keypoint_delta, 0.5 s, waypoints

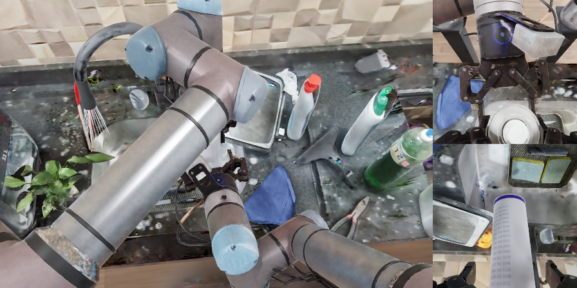R -15 804 357, -16 52 84, -98 0 -19, 86. L -19 730 368, 3 92 -38, -100 0 -8, 58. Camera 1003, 0 90 44, 100 0 0

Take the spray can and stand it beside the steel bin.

R496512521505499500496499499 L500500500540499503460499497
